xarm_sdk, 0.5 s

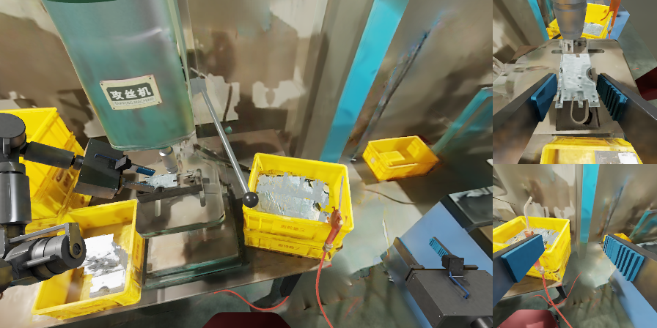R 270 -387 363, 94 1 -33, 1 -100 -1, 74. L 465 277 351, 18 -75 -64, -98 -22 -1, 50. Base. Camera 58 1 882, 66 0 -75, 0 -100 0
right.set_servo_cartesian([270.4, -386.8, 362.6, -177.7, -70.5, -1.8])
right.set_gripper_position(850)
left.set_servo_cartesian([465.3, 277.0, 350.6, -179.0, -50.5, -78.0])
left.set_gripper_position(570)
base.move(0.0, 0.0, 0.0)

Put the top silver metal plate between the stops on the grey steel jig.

right.set_servo_cartesian([270.4, -386.6, 362.3, -177.7, -70.4, -1.8])
left.set_servo_cartesian([472.0, 256.7, 347.7, -178.9, -50.8, -78.2])
left.set_gripper_position(526)
